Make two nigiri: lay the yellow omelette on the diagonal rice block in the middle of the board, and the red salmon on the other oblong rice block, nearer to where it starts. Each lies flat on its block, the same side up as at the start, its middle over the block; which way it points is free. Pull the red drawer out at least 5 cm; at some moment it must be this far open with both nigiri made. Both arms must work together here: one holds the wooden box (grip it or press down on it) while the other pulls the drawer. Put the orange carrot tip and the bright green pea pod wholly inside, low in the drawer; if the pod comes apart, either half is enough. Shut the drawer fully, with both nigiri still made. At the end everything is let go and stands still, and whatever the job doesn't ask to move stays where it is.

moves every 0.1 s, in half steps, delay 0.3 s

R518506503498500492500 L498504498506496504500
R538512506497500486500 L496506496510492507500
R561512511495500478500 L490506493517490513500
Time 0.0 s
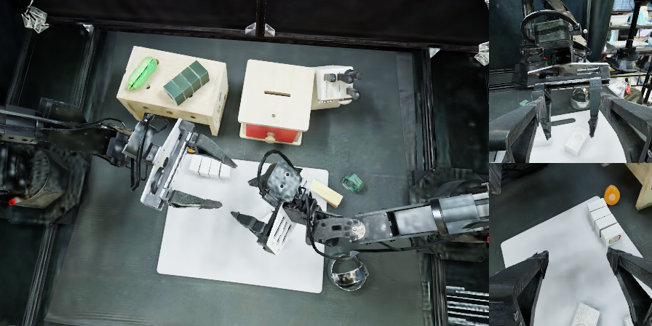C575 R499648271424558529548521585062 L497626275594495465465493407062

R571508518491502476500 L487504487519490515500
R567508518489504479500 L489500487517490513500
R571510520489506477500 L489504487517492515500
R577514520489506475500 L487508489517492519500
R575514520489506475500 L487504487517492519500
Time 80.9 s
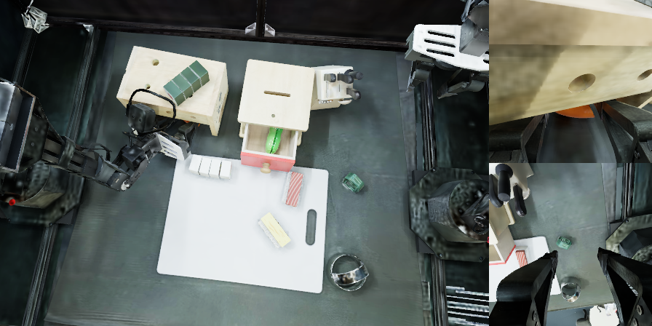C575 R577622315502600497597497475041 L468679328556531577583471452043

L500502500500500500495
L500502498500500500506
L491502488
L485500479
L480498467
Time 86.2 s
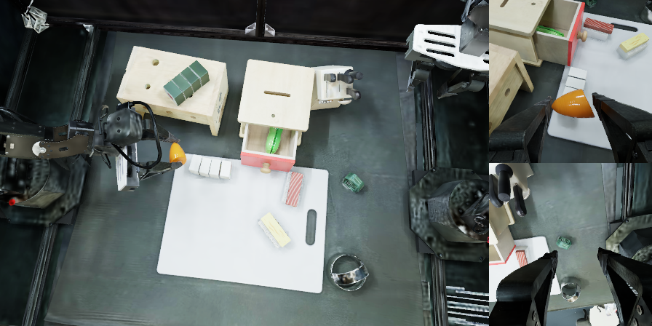C575 R577622315502600497597497475041 L472649295583556505509497400043

L551470509521532513500
L551472511523534513500
L551474513521532515500
L549474511519532515500
L549476513521534513500
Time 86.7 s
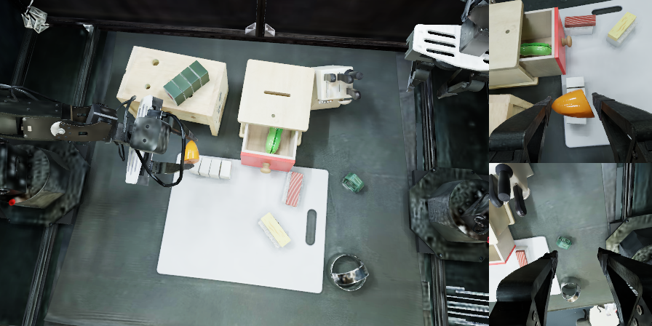C575 R577622315502600497597497475041 L480645295575566494479515403043

L551478515521534513500
L549480517519532513500
L549480519519532513500
L549480519519532515500
L551482521519532515500
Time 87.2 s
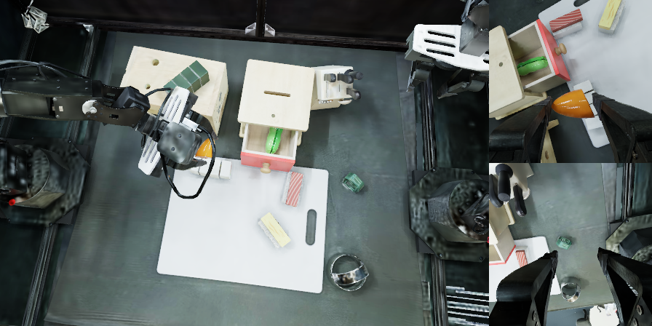C575 R577622315502600497597497475041 L489643295562577486450525417043

L549484521519534513500
L549486521519534513500
L547486521519532513500
L547486521519532515500
L549488521519534515500
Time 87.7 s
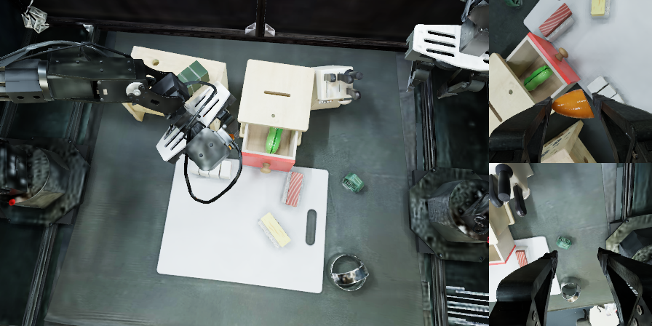C575 R577622315502600497597497475041 L497643297547587483425528440043

L547490519519534515500
L547492515517534515500
L547492515517534515500
L545494518517534515500
L543496518517534515500
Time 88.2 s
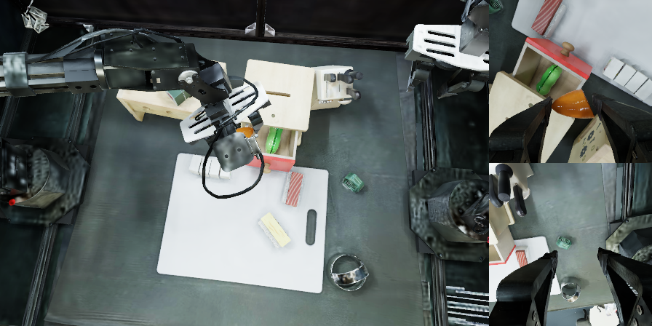C575 R577622315502600497597497475041 L505645302529595486408523467043

L541496518517530515500
L531494512513520509500
L527492511508516508500
L525490509508514506500
L523490511506512506500
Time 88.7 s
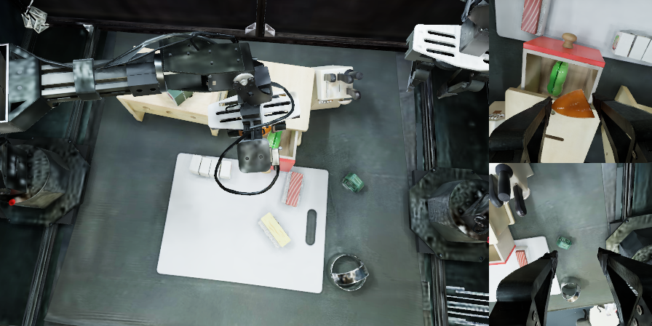C575 R577622315502600497597497475041 L512648305512599492401511493043

L523488509506512504500
L518486507506508502500
L518488505506508502500
L520488505506510502500
L516486505504508500500
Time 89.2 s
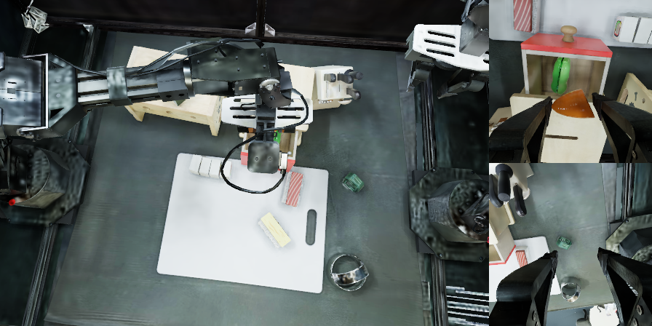C575 R577622315502600497597497475041 L515650307504600497400504504043

L512484503
L510482501
L508480502
L508480502
L508480500
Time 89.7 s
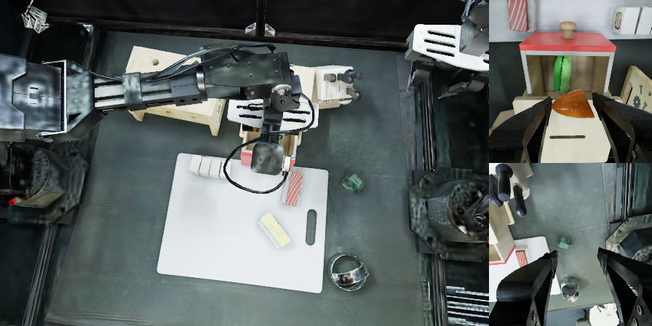C575 R577622315502600497597497475041 L516651307501600499400501509043

L508480500
L508478500
L508480502
L508480500
L506484500
L504488500
L504488500
L504492500
L502490500
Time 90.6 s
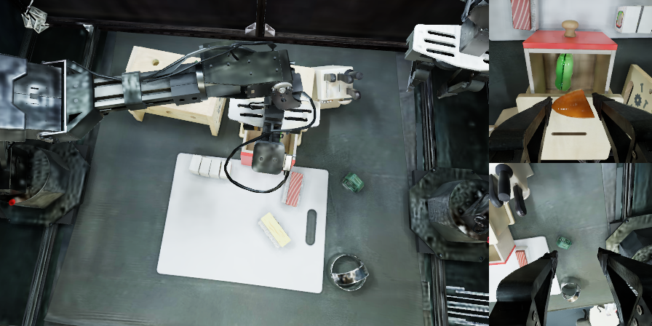C575 R577622315502600497597497475041 L517650307502600499400502509043

L502490500
L502492500
L502492500
L502492500
L502492500
L502492500
L502494502
L502494500
L500496500
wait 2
L498514496498498500500
L497528490494498500500
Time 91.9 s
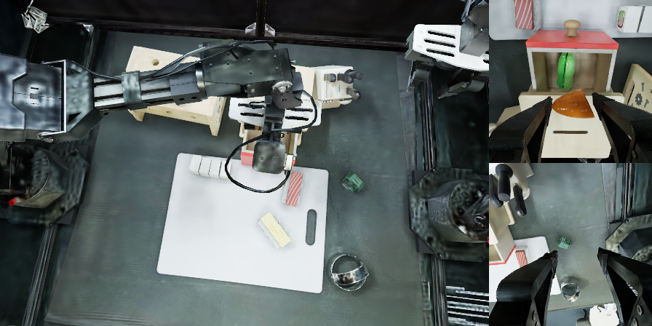C575 R577622315502600497597497475041 L517649307503600499400503509043

L495542488492496500500
L493548488492496500500
L491546490492498502500
L492542494492500504500
L492542496494502504500
L492548498494504506500
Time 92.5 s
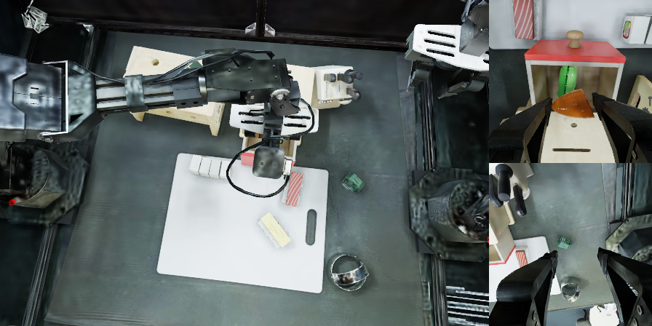C575 R577622315502600497597497475041 L517656305504600494400504508043

L488554499495504510500
L488552501493504512500
L488540503495504510500
L490534505495502510500
L492530502495502510500
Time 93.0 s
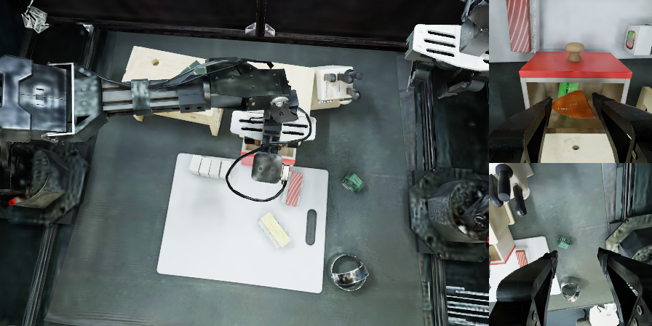C575 R577622315502600497597497475041 L517662302501600490401502511043

L494528502493502510500
L494524504494502508500
L496522504494500508500
L496524502494502508500
L496524502494502508500
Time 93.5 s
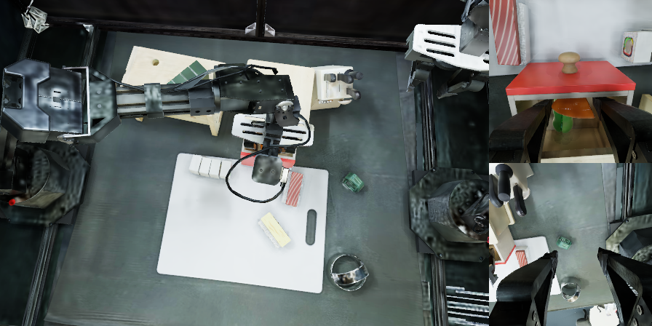C575 R577622315502600497597497475041 L516667301495599486401497514043

L496520504496500506500
L496514506
L496510506
L496510506
L496510508
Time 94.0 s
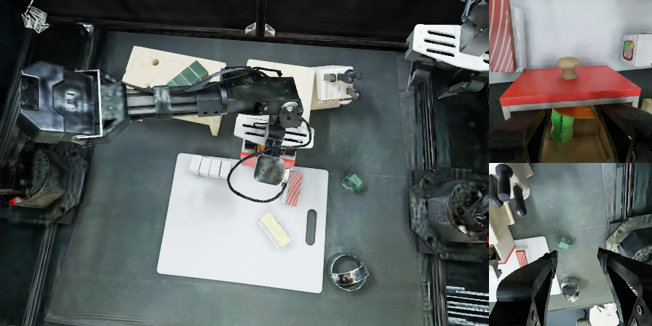C575 R577622315502600497597497475041 L516670301491598484401493515043

L496510506
L496510508
L496510508
L496510508
L496510508
L496510506
L496508506
L498504504
L498504500
L498504500
L498504500
L498506500
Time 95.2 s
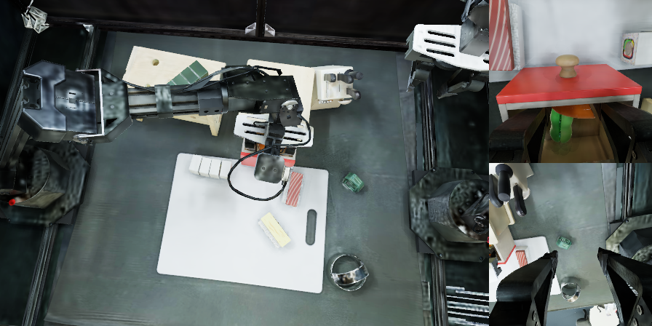C575 R577622315502600497597497475041 L515670301490598483401493514043

L498504500
hold
hold
hold
L498504502
hold
hold
hold
hold
L498502502500500502514
L500500502500500500508
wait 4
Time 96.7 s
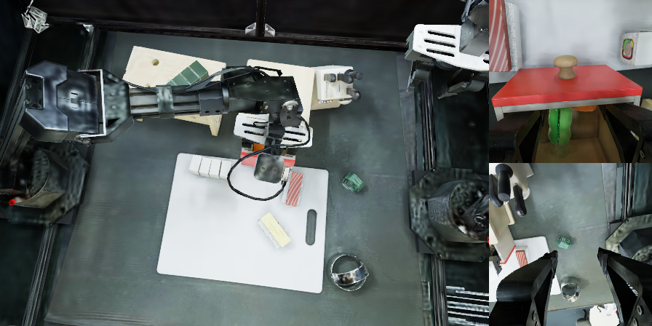C575 R577622315502600497597497475041 L515671301490598483401492514051

hold
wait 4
L500478500
L500462500
L502444502
L504430502
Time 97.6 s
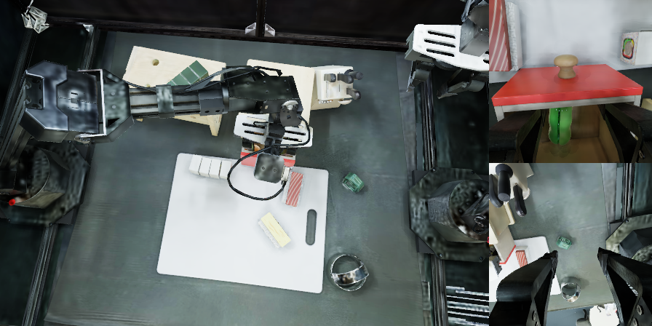C575 R577622315502600497597497475041 L515671301490598483401492515051

L502426502
L502422500
L504426502
L502432500
L502452500
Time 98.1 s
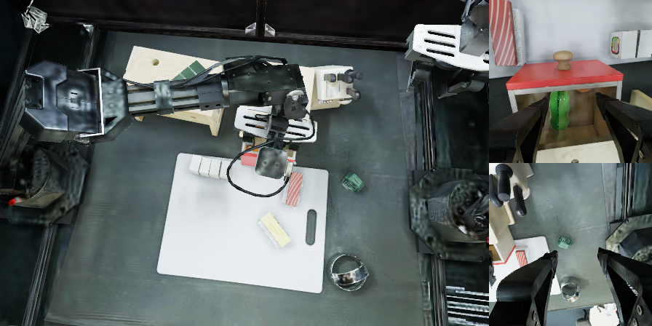C575 R577622315502600497597497475041 L515661302488598483402491516051

L502470500
L502480500
L502482500
L502482500
L502484498
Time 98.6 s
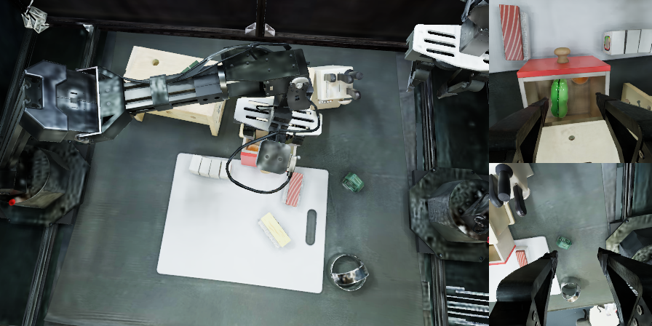C575 R577622315502600497597497475041 L515654302489598483402491516051

L502484500
L502484500
L500484500
L502484500
L502484500
L500486500
L500486500
L500488500
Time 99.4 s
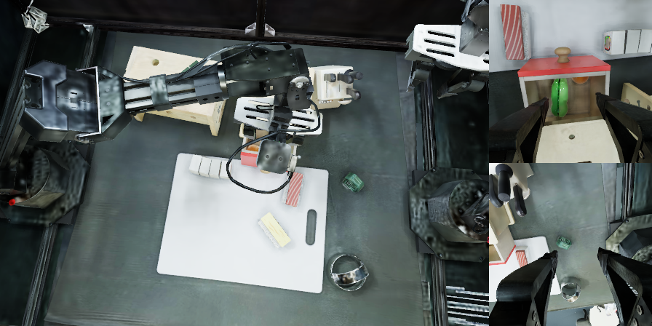C575 R577622315502600497597497475041 L515654302489598483402491515051

L500486500
L500488500
L500488500
L500488500
L500488500
L500488500
L500488500
L500494500
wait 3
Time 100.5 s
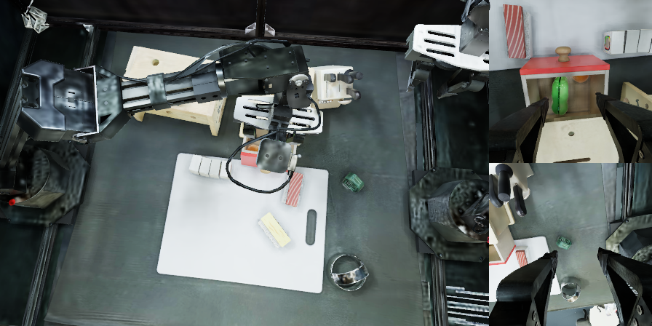C575 R577622315502600497597497475041 L515652302490598483401492515051

L499498490506500498495
L497500480514500495495
L496504458526502493492
L495510438536504492492
L494516430540506492492
L494518434541508490492
L493526446541506490492
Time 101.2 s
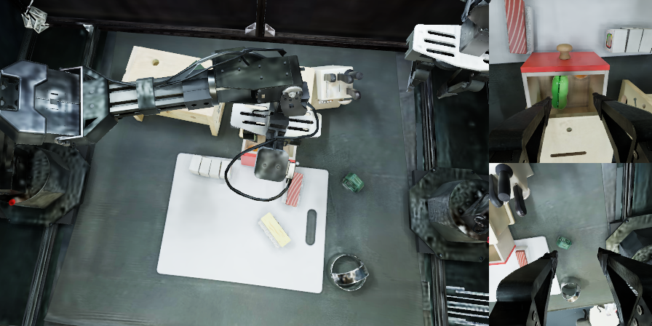C575 R577622315502600497597497475041 L515651299495600496401495511041

L493532454540504492492
L494554464524504497492
L494574468512504499492
L493566482504502502492
L496570494504502504492
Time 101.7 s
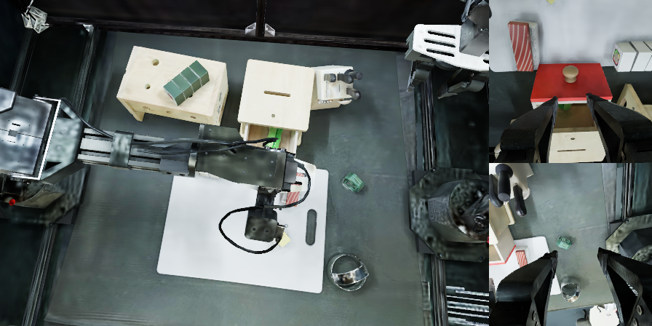C575 R577622315502600497597497475041 L515656286503597523401500512027

L494582498504502506492
L495576514502504506492
L497556524502504506493
L498540542502502508495
L499534554502502508495
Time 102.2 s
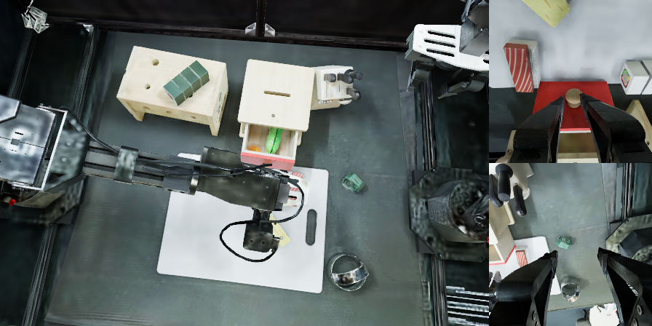C575 R577622315502600497597497475041 L515666285505597524401502512013

L501532562502502508495
L504530564502502506500
L503526546502500506500
L502526540
L504522536
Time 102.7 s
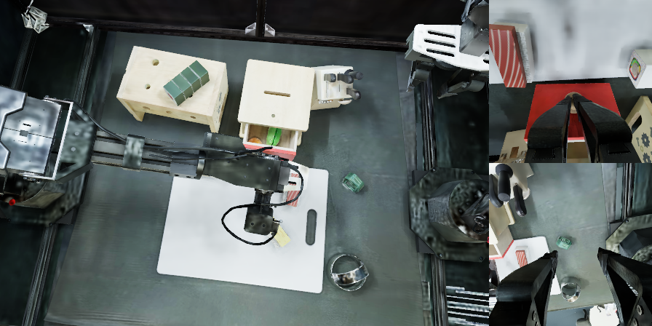C575 R577622315502600497597497475041 L516668295504597524401501513000

L504524536502504504500
L504522530
L501522526
L503522522
L503522522502502506500
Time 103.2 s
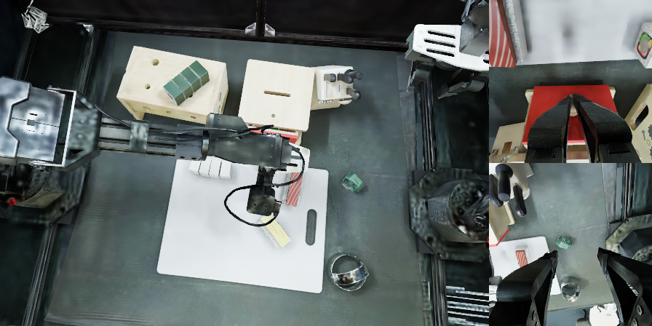C575 R577622315502600497597497475041 L517669302504597524401501512000

L501524524502502506500
L503522520
L503522520
L501522516
L501522510
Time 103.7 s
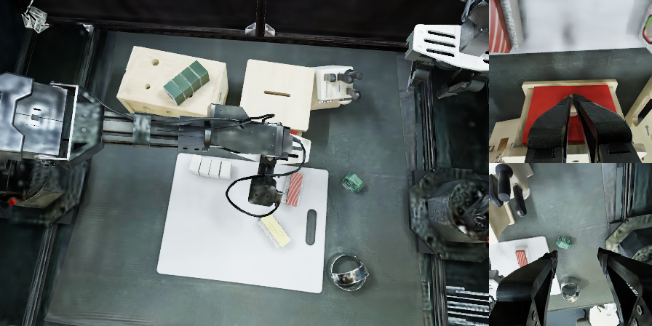C575 R577622315502600497597497475041 L517669306504597524401501512000

L501522510
L501522510
L501522510
L501522510
L501522510
L501520510
L501520510
L499518510
L499514510
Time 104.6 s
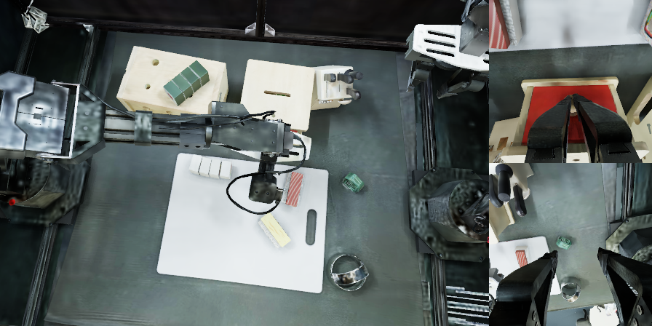C575 R577622315502600497597497475041 L518669307504597524401500513000

L498506508
L498500508
L498502508
L498502508
L498500508
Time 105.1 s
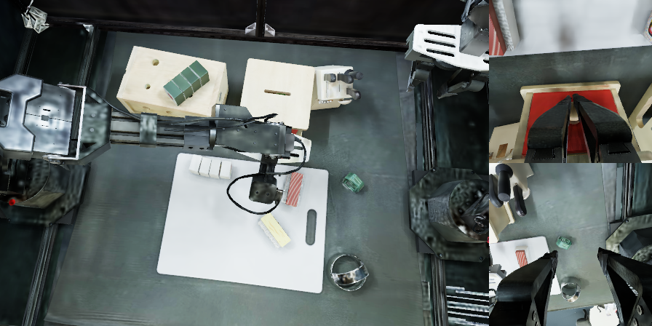C575 R577622315502600497597497475041 L518671307502597525401499514000

L498502508
L498502508
L498502508
L498500508
L498500508
L498500508
L498502508
L498502508
L498502506
L498500508
L495494488500498500540
L492488470500498500540
L490472457500498500540
L489456439498502500530
L486422433498504498517
L486398433498504496507
L463392444498504494500
L435400455498502494500
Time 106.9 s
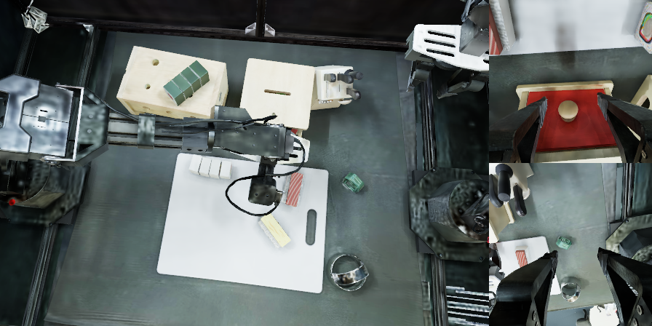C575 R577622315502600497597497475041 L515667305500597526401496512059

L420426462
L414450467
L418464468
L446476469
L456482470
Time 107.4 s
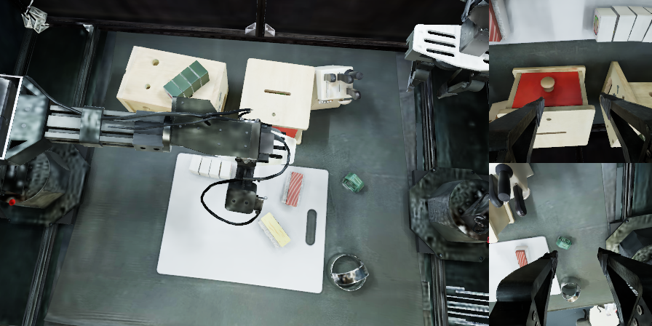C575 R577622315502600497597497475041 L503650301502597526401499512060

L456484470
L454482472
L460484470
L466490472
L473492473
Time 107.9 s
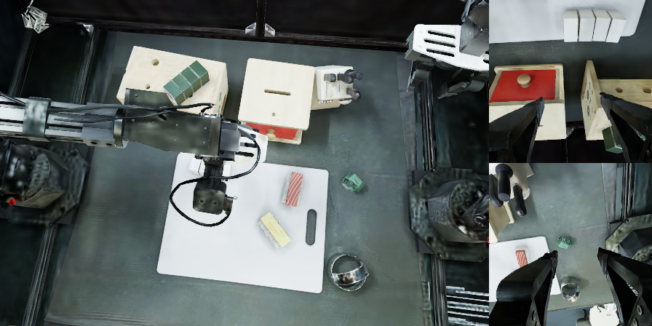C575 R577622315502600497597497475041 L493645300502597526401499512060

L476494473
L477496475
L477496475
L478496473
L482496473
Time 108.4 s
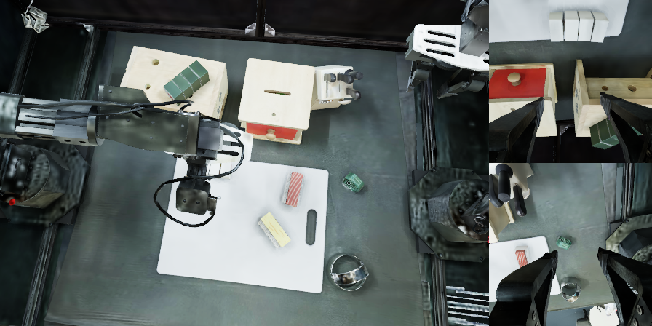C575 R577622315502600497597497475041 L488643300502597526401499512060

L487498475
L489502475
L491502474
L493502474
L493502474
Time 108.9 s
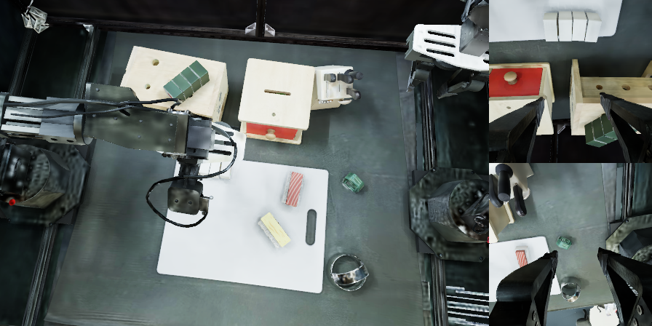C575 R577622315502600497597497475041 L486642300503597526401500512060

L491502474
L493502474
L493502474
L493502476
L493502474
L493502474
L493502474
L493502474
L493502474
L493502480
L495502488
L498500496
hold
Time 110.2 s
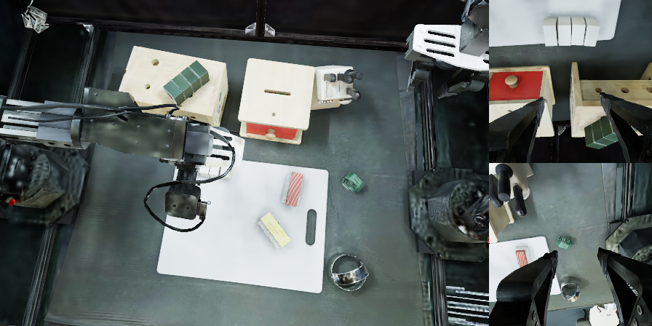C575 R577622315502600497597497475041 L486643297503597525401499513060

hold
hold
hold
hold
hold
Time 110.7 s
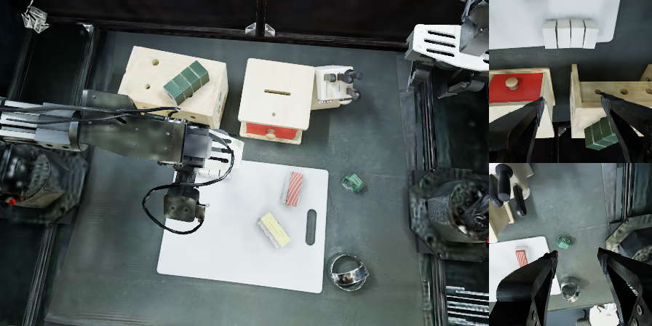C575 R577622315502600497597497475041 L485643297503597525401499513060

hold
hold
hold
hold
hold
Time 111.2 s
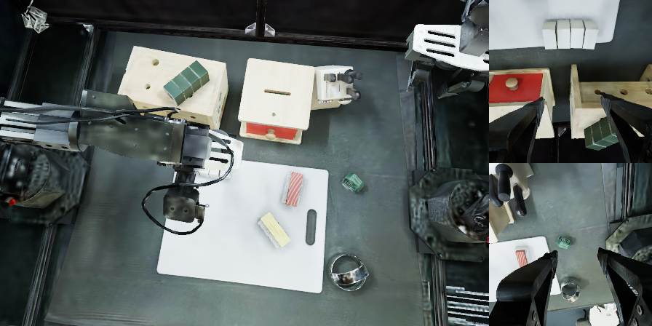C575 R577622315502600497597497475041 L485643296503597525401499513060

hold
hold
hold
hold
hold
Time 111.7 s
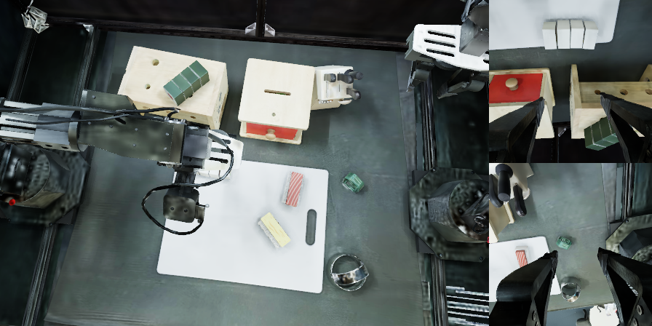C575 R577622315502600497597497475041 L485643296503597525401499513060

done
